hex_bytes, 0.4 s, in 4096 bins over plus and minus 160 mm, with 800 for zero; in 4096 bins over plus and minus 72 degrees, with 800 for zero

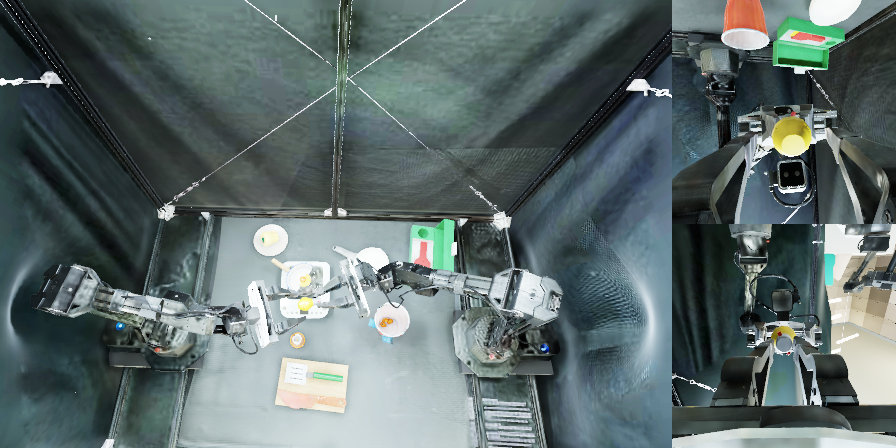R -18 978 257, -94 0 -33, 33 -2 -94, 17. L -66 970 240, 81 52 27, -32 1 95, 52. Camera 1263, 2 90 43, 100 -3 0

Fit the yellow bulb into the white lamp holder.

800800800800800800FFF809800875800800800253
